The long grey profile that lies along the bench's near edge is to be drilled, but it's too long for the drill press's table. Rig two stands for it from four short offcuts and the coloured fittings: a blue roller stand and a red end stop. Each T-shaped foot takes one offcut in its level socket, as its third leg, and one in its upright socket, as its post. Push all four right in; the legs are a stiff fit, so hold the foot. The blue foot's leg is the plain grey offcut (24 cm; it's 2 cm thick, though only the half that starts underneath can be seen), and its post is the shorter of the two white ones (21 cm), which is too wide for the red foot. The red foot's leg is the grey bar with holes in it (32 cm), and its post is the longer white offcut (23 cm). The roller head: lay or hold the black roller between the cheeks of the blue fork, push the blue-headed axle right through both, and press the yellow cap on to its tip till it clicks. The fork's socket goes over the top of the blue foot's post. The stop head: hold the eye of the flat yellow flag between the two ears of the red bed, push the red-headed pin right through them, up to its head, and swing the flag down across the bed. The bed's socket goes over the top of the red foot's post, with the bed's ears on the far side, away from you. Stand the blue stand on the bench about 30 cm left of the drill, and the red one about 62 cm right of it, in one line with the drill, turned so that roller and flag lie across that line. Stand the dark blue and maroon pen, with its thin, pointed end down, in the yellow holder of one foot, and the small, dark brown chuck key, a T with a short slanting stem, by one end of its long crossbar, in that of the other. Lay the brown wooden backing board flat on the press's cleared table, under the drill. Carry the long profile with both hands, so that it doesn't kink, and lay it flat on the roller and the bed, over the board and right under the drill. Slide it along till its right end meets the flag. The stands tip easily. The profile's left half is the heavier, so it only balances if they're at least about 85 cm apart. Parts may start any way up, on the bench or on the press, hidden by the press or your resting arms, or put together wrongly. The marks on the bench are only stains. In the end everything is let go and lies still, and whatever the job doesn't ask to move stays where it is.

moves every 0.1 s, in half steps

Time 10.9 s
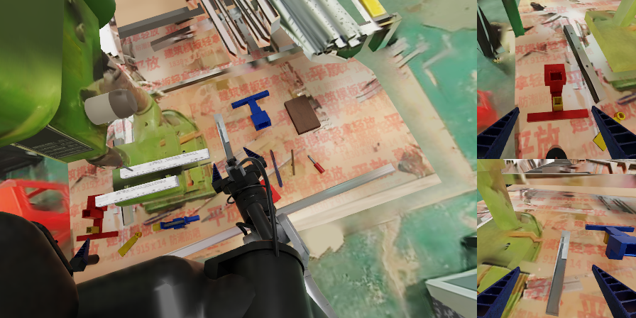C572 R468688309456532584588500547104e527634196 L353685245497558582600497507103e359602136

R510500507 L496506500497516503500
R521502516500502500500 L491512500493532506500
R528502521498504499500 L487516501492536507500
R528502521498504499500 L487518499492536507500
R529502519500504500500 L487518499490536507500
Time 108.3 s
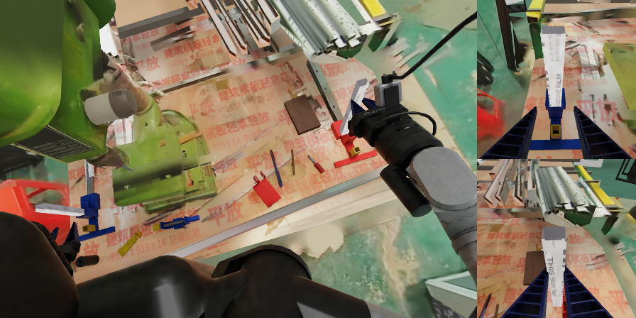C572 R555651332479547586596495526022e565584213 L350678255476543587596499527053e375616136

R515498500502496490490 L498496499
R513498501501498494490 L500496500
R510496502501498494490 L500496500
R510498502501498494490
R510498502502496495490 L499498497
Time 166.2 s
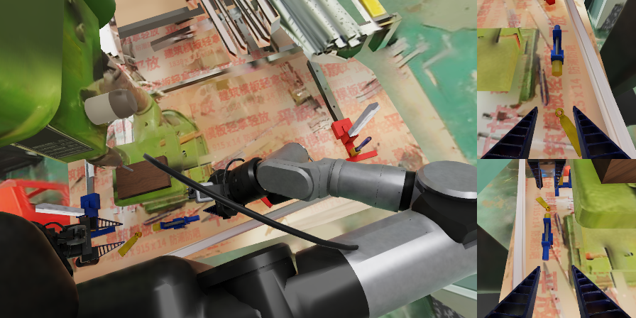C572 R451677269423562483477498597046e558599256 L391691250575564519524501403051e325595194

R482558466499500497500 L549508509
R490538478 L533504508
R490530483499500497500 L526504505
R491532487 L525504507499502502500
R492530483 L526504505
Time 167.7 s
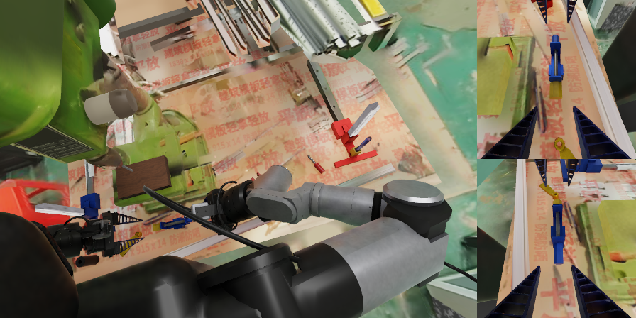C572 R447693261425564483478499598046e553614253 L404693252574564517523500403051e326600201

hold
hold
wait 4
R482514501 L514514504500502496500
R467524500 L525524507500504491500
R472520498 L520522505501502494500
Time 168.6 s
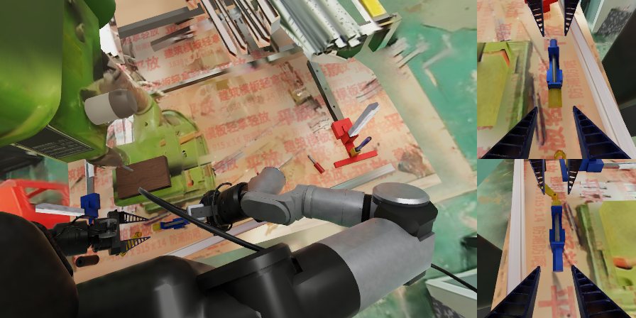C572 R442696260425564484478499598046e550618252 L408696253577561516520500402051e328604203

R479518497 L511518505
R482518496 L512514503
R484516497 L511514500499498497500
R487514499 L508510501
R494510499 L505510502
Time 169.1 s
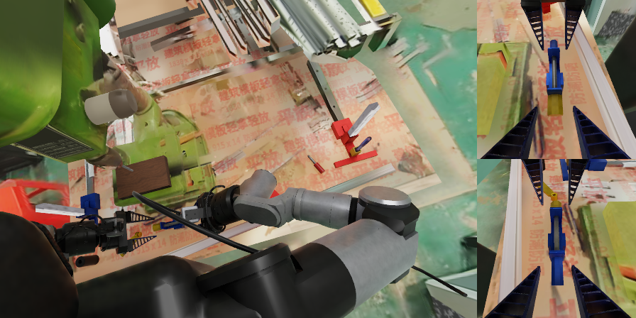C572 R438700260425564484478499598046e547623252 L411699254578560516521500402051e330608204

R498504499 L507510503
R500502500 L505510502
L505508502
R500502500 L504508502
R500504500 L504508502
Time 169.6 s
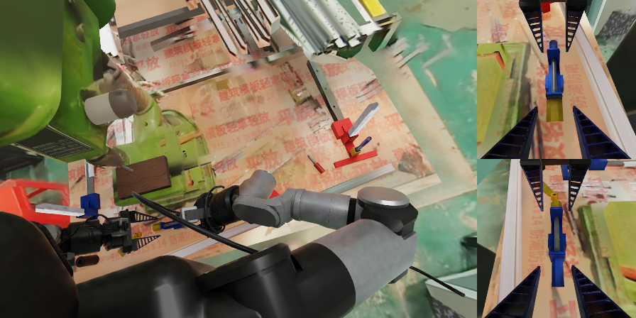C572 R437700259425564483478499598046e546624252 L414700254578560516521499402051e330610205

L501506503
R500502500499500497460 L499504502499500502460
R499500502499500497460 L499502502501500503460
R499498502500498500468 L499500502502500501462
R499498502502498501484 L501500498500500500479
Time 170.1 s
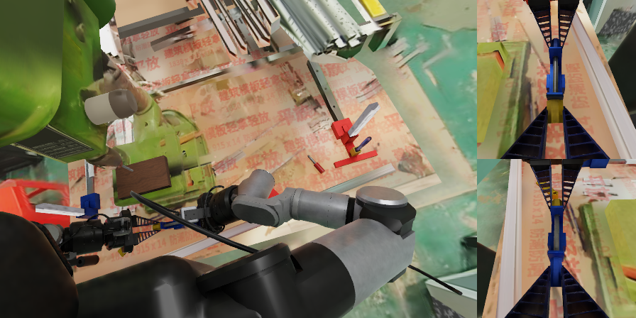C572 R438701259426565483478500597016e546624252 L414701255578561517521500402021e331610205

R499500502500500500484 L498500499500500500479
R500500500500500500484 L498500499500500500479
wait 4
R502498501 L492500499
R504498502 L486500496
R504500502 L482502496
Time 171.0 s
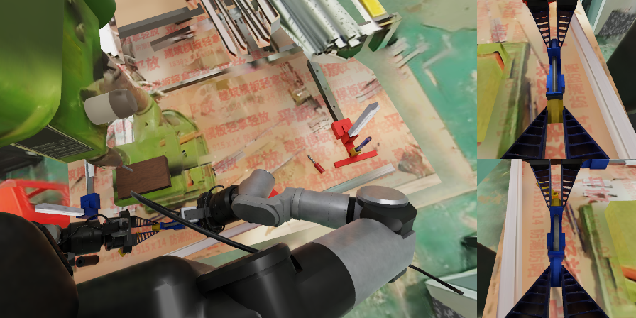C572 R438701260425564483478500597016e546624253 L413701254578560516520500402021e330610205

R505502502 L477504496
R505502502 L479502497
R505500502 L481502498
R505500502 L482502496
R504500502 L484502497
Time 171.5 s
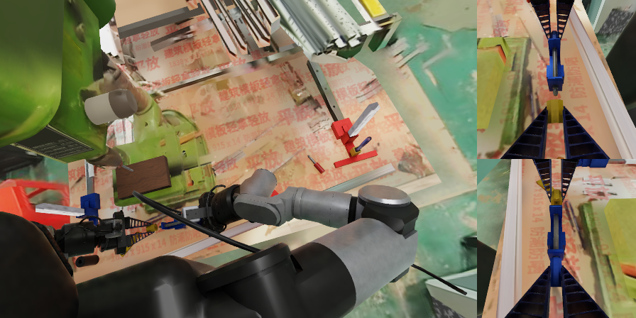C572 R439701260426564483477500597016e546623253 L409701253578560516521500402021e330609202

R504500502 L486504498
L487502499
L488502497
L488502497
L490502498
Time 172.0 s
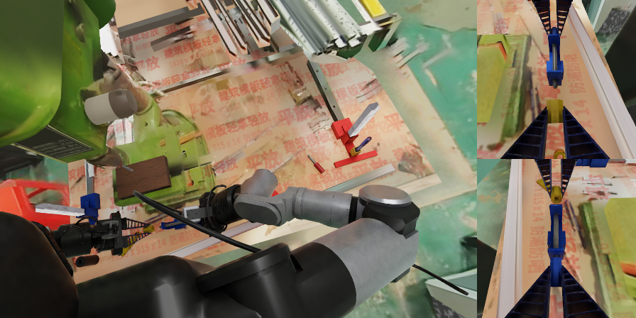C572 R439701260426565483477500597016e547623253 L406701253578560517521500402021e329609201

L494502499
L496502500
hold
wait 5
L500516500498500504490
L503528499499502506490
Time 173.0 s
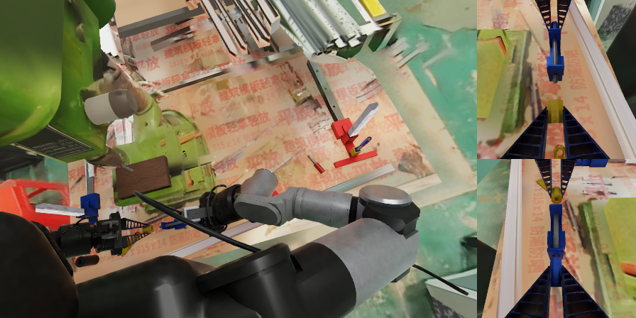C572 R439701260426565483478500597016e547623253 L405703252577562516521500402021e330609201

L504528500499502506490
L504522502499500506490
L502518501
L504512500501502503490
L502510501
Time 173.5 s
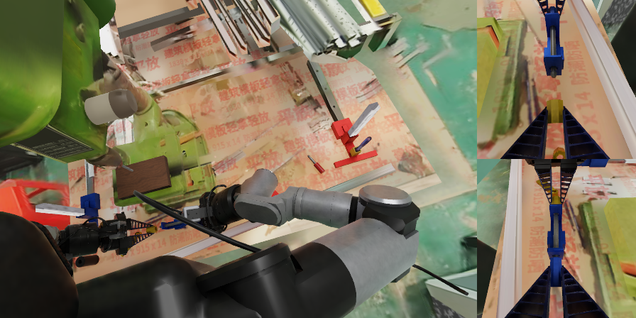C572 R439701260426565483478500597016e547623253 L406708252574565516520501402021e331611204

L502510501
L501510503
L502510501
L503510499
L503508499
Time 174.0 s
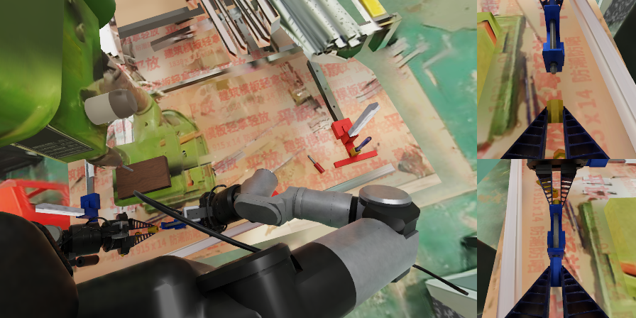C572 R439701260426565483478500597016e547623253 L406711252574565516520501402021e332613204

hold
hold
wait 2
L500500500500500500531
L500500500500500500531
L500500500500500500525
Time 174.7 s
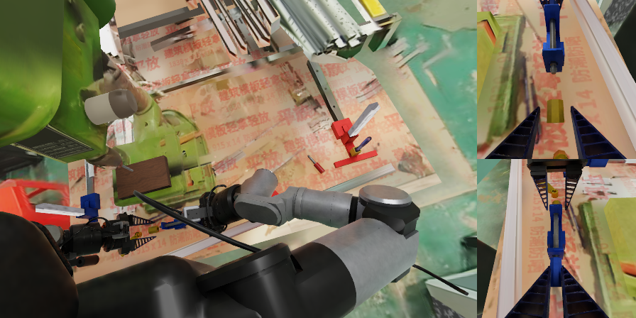C572 R439701260426565483478500597016e547623253 L406711252574565516520501402047e332613204

L500500500500500500507
hold
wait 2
L482482496
L462464492
L500458500500498500512
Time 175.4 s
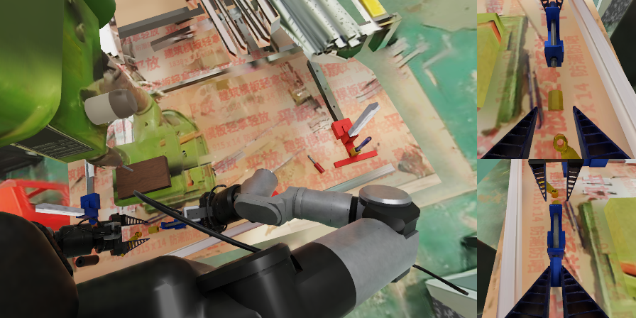C572 R439701260426565483478500597016e547623253 L402707252574566516521501402053e330609202

L552456506500500500512
L560462507501502498506
L534478507
L522488505
L520488505
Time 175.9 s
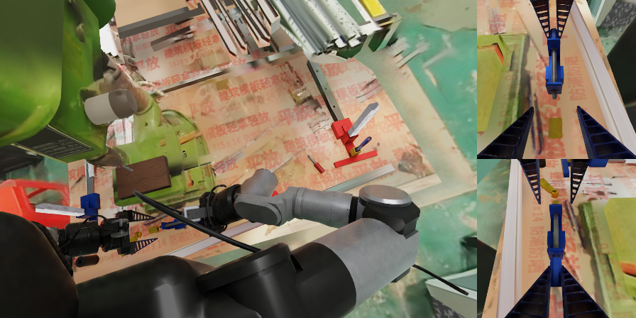C572 R439701260426565483478500597016e547623253 L411701253574565516521500402062e329605207

L518490504
L514492504
L512492503
L512494503
L512494503
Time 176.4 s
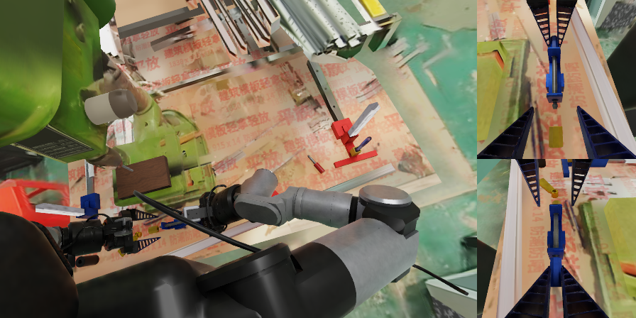C572 R439701260426565483478500597016e547623253 L414699254574565516521500402062e329605210

L512494503
L508494501
L506496501
hold
hold
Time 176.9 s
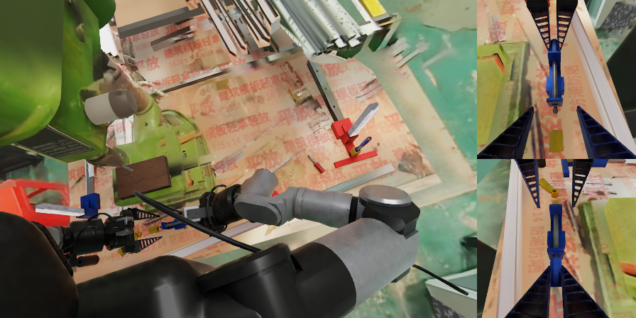C572 R439701260426565483478500597016e547623253 L415699255574565516521500402062e330605211

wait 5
L520514505499500497500
L540530509
L538536508
L530532507
L527528508
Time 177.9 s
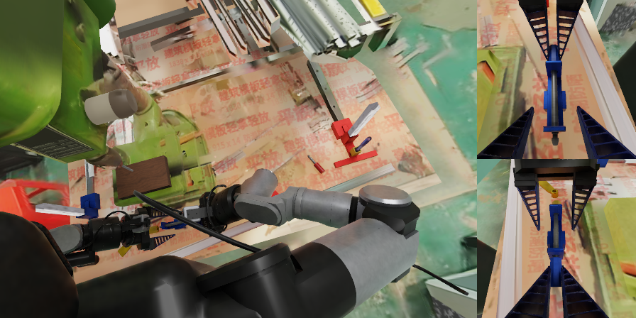C572 R439701260426565483478500597016e547623253 L425705256575564516521500402062e334611217

L525528507
L513518506500498500460
L501508503500498500460
L496504500499500502460
L496502500499500502468
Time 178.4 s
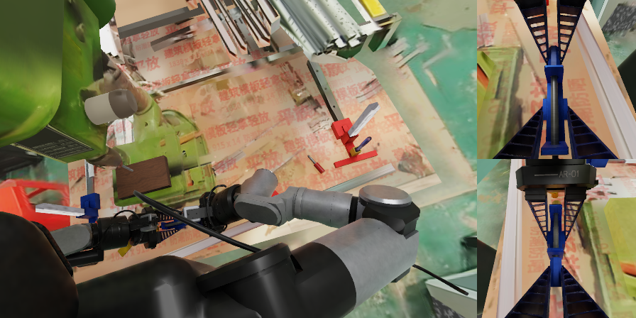C572 R439701260426565483478500597016e547622253 L427707257575564516521500402033e337613219

L496502500500500500468
L498502499500500500468
R522500505
R542500508
R552502512 L496502500
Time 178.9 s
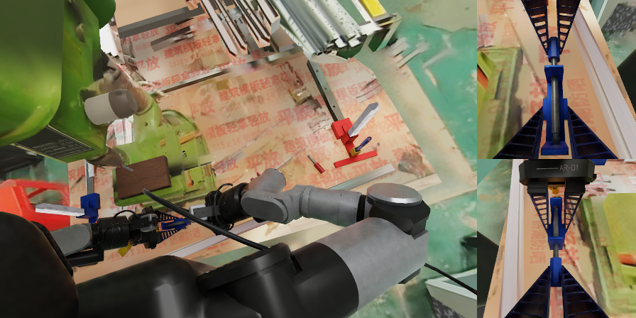C572 R445701261425564483477500597016e550619253 L428707257575564516521500402033e337614219

R552502512 L496502500
R553504513 L497502501
R553504513
R549504513499502497490 L497502501
R542502510 L496502500
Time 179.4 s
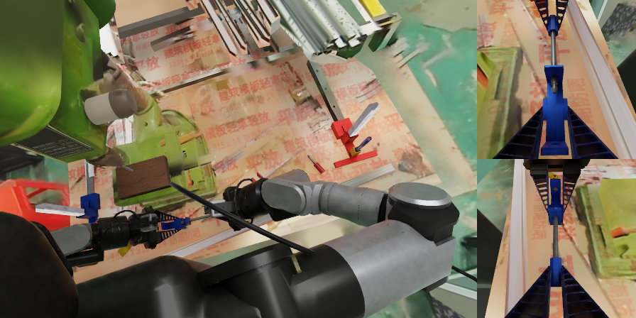C572 R457701264425564483478500597016e555611251 L428707257575564516521500402033e337614219

R533502508 L496502500
R520502505
R516502503
R518502504
R518502504
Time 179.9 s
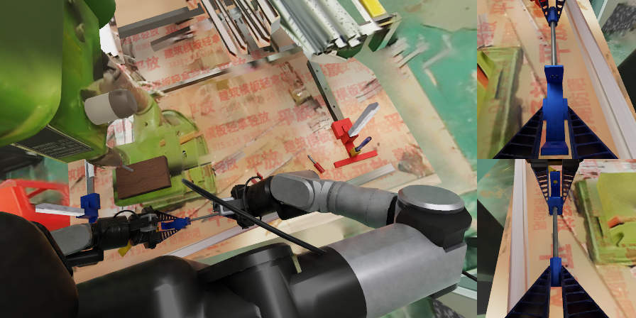C572 R462701265426565483478500597016e557609250 L427707257575564516521500402033e337613219

R514502502
R513502501
R511502500
R512502503
R513502501
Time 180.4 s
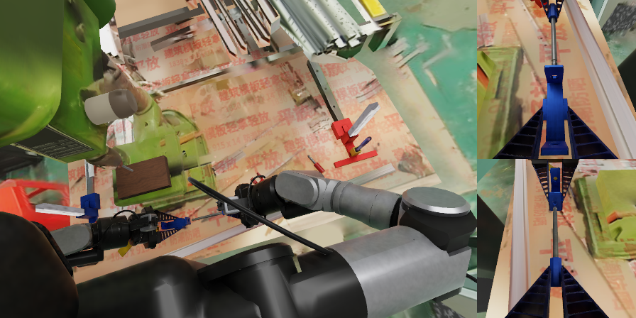C572 R465701266426565483478500597016e557608249 L427707257575564516521500402033e337613219

R508502501
R504500500
hold
hold
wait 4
L500500500500500500531
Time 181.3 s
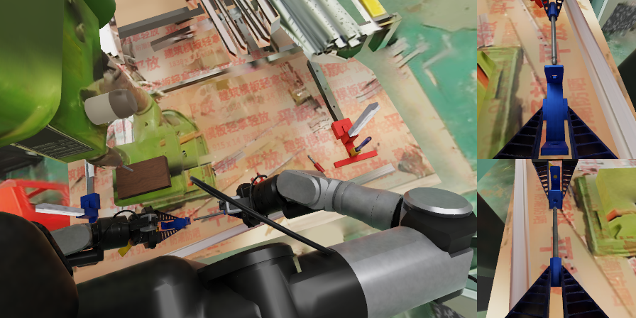C572 R466701266426565483478500598016e558608248 L427708257575564516521500402035e337613219

L500500500500500500531
L500500500500500500526
L503498499500500500507
hold
L504498500
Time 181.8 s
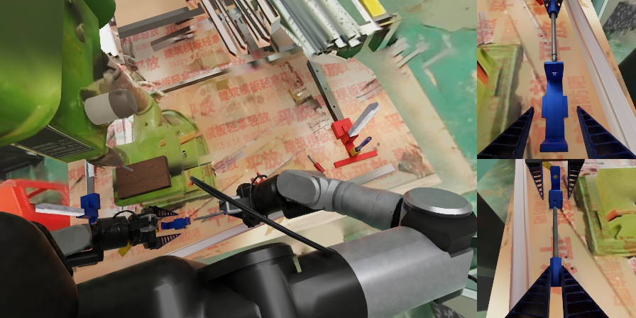C572 R466701266426565483478500598016e558608248 L427708257575565516521500402062e336613218

L504496502
L477476496
L454456490
L437452485
L437452478497500501500
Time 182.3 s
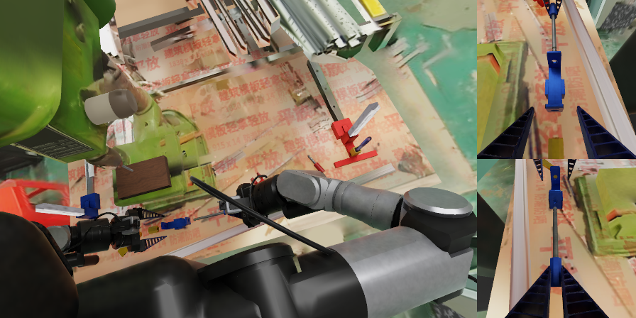C572 R466701266426565483478500598016e558608248 L416701254574565516521499402062e331606212

L437466474491502505500
L443478470490504508500
L446482474491504511500
L448488474484502517500
L448492479479500523500
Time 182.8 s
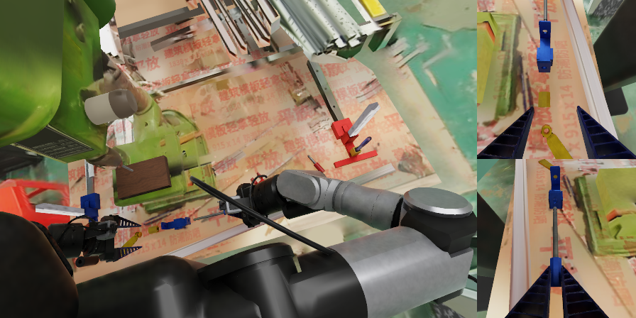C572 R466701266426565483478500598016e558608248 L400697247566575506521489403062e326593209

L453492483479502528500
L455492482481502529500
L457494483482500529500
L455494482484496530500
L457494483488496532500e500490500
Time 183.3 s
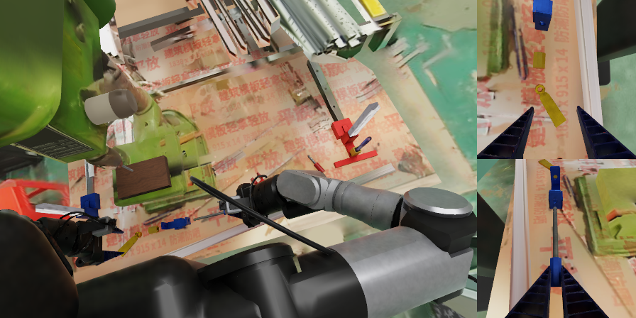C572 R466701266426565483478500598016e558608248 L386696242542591492529479407062e327583216

L458496481490496533500e499502493
L460496482492492532500
L461496480494492532500
L461496480494492532500
L461496480494492532500e502514505
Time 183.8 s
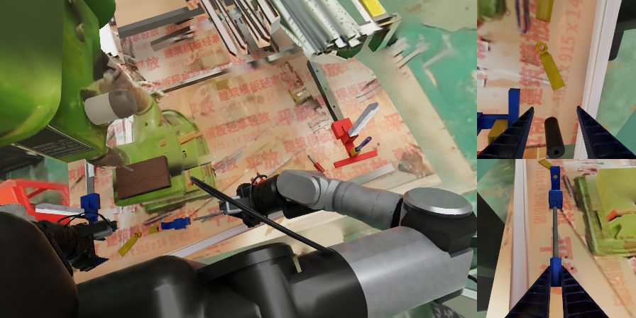C572 R466701266426565483478500598016e558608248 L373696237512599488543484411062e328583216

L460496482494492532500e502522505
L465496480495492531500
L483498488497496516500
L485498489498498514500
L474498490497494521500
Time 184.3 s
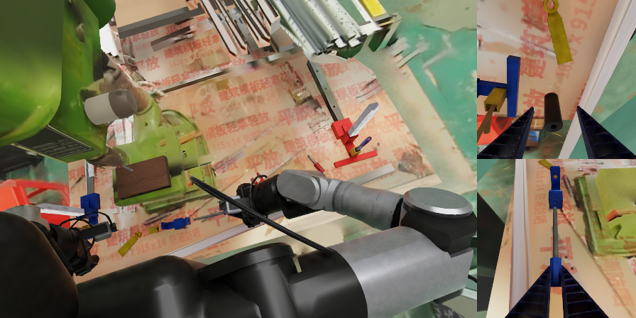C572 R466701266426565483478500598016e558608248 L364696233490598484552491415062e329587219

L476498489497496521500
L488498497500498511500
L493498497499498508500
L489498495498498510500
L489500495498498510500
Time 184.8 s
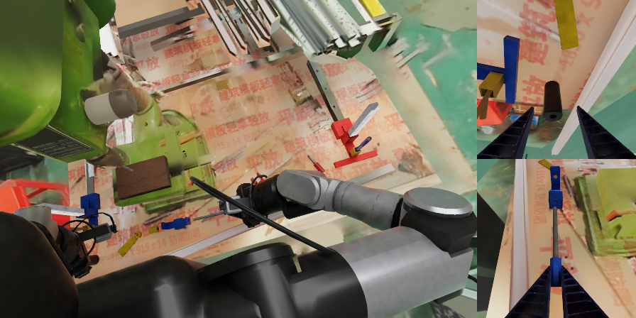C572 R466701266426565483478500598016e558608248 L360695230480596481556496417062e330589222

L490500498500498509500
L491498500501498507500
L492498499499498506500
L493500497499500506500
L492500499499500508500
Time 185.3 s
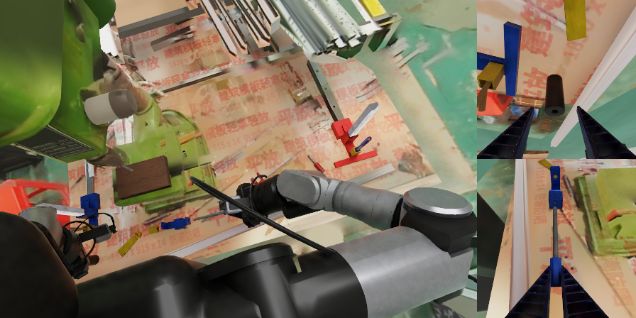C572 R466701266426565483478500598016e558608248 L357695229473594480557499418062e331590224

hold
hold
hold
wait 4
L497520497
L492540494
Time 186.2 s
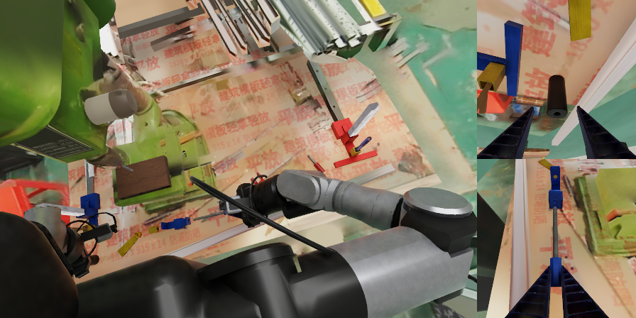C572 R466701266426565483478500598016e558608248 L356698230472594481557500418062e332592225

L491542487
L490536489
L492534490
L492534490
L494520493500500500460e498516486
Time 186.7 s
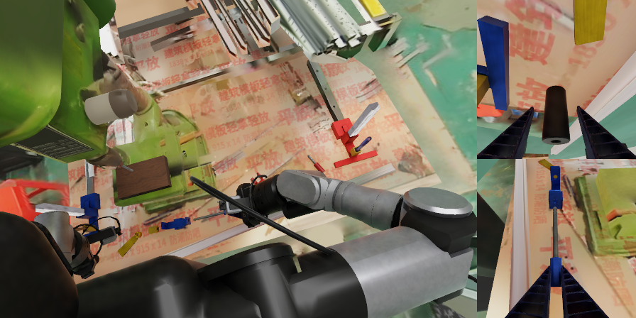C572 R466701266426565483478500598016e558608248 L354706228472594480557500418062e333597224

L497506497500500500460e495510487
L501500498501498498460
L501500498501500498469
L501500498498500499469
L503502499498500499469
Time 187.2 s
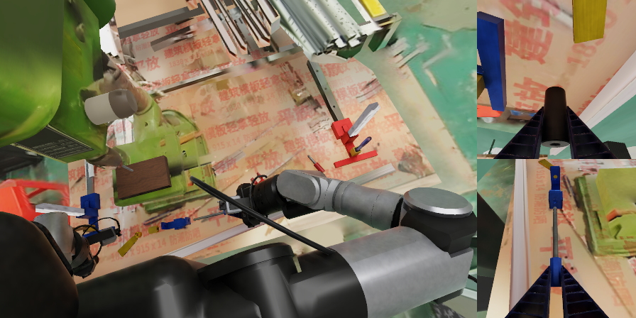C572 R466701266426565483478500598016e558608248 L354707227472594480558500418032e332597222

L509474504501502494490
L518446508504504486490
L538456519507506475490
L554480522507508466490
L556486521506508461490
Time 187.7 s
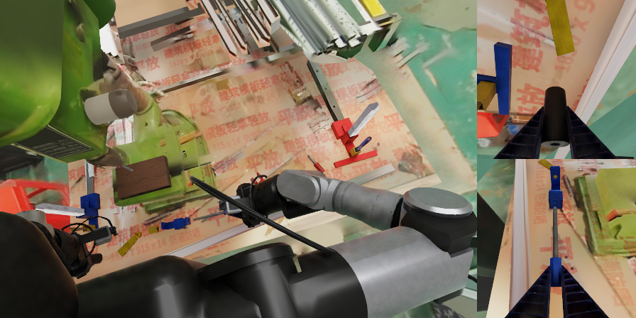C572 R466701266426565483478500598016e558608248 L363699230491598483553490416032e328589217

L556486521508508462490
L554486522507508464490
L555486518506508463490
L550488520507506464490e492496470
L550488520507506464490e494502473
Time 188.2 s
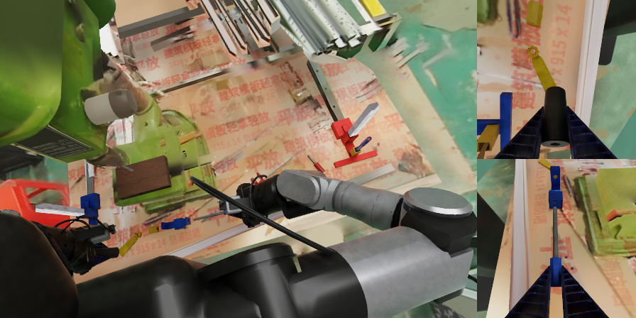C572 R466701266426565483478500598016e558608248 L378695235525596488540479411032e326585210

L552488521507506464490
L551488523509506465490
L554490522511504466490
L554490522512504464490
L557488524516502465490
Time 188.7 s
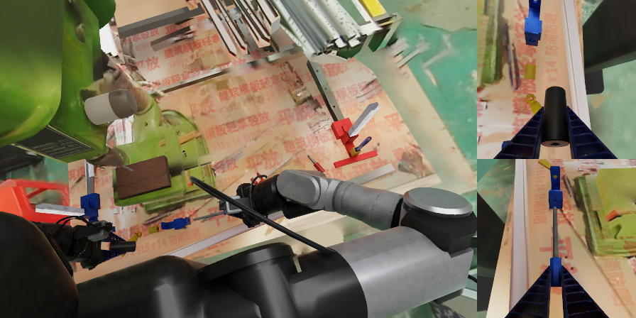C572 R466701266426565483478500598016e558608248 L393692240556583495526477406032e325588206

L558490526517500468490
L563488522517500466490
L561490525521498468490
L561492525521498468490
L563490526521498468490
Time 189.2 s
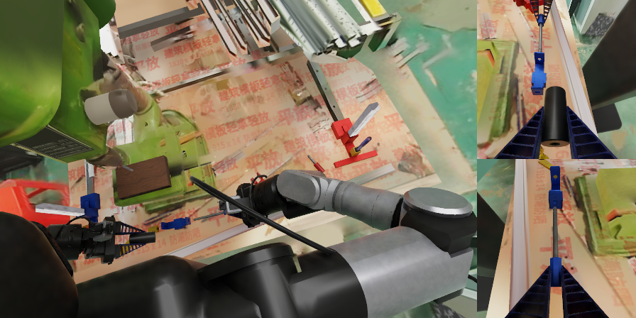C572 R466701266426565483478500598016e558608248 L411688247578562508519488403032e326599202

L534496517510496483490
L533500519509496484490
L546498529516498479490
L547500523512498479490
L532502521508496486490
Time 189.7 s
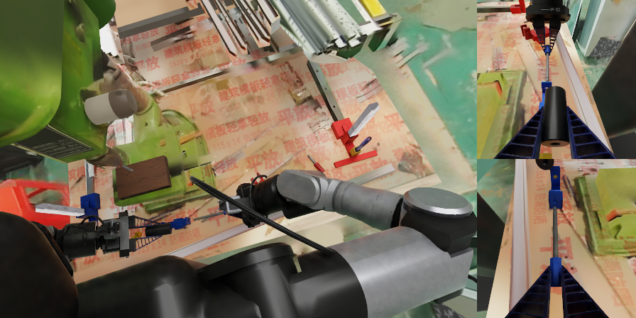C572 R466701266426565483478500598016e558608248 L422687252588546515519495402032e331611200

L526502520508498488490
L523502517507498490490
L518504514505498494490
L515502511502498495490
L511500509502498495490
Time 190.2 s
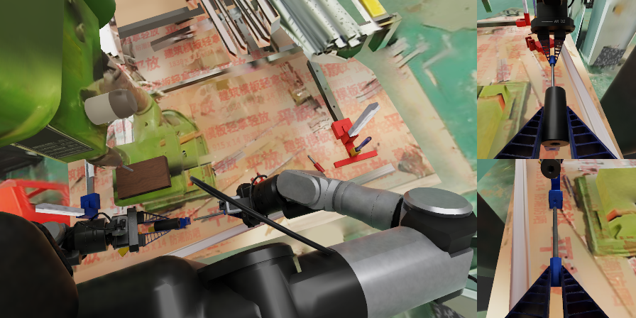C572 R466701266426565483478500598016e558608248 L427687256591538518520498402032e334618199

L507502508504500495490
L508502506
L507500508502498496490
L508500506
L506502505502498496490
